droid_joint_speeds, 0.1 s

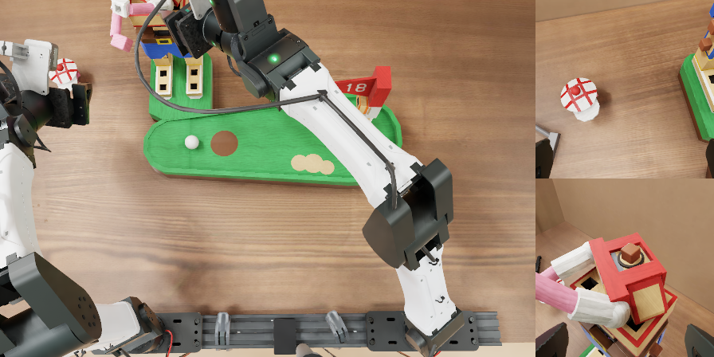R joints 38 125 121 -18 -5 -1, 499 158 300, 67 63 -38, 68 -73 -3, 70. L joints 26 89 68 -24 23 27, 414 383 197, 75 -6 -66, -13 -99 -6, 94. Camera 32 22 907, 28 1 -96, -1 -100 -1

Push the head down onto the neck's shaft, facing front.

[0.00, 0.00, 0.00, 0.00, 0.00, 0.00, 0.29, 0.10, 0.36, -0.22, 0.77, 0.06, -0.11, 0.05]
